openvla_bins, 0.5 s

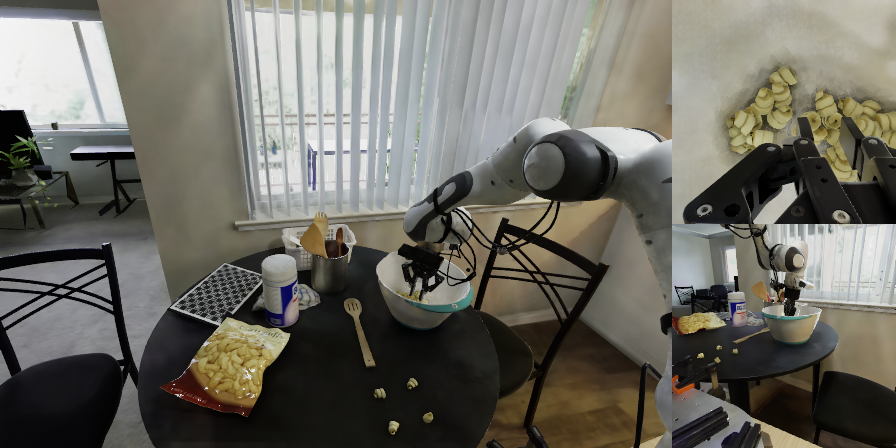R 258 224 1042, -15 93 33, -81 -30 49, 26. Camera 736, 2 -91 -42

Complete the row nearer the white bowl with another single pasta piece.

125 140 132 127 128 129 76
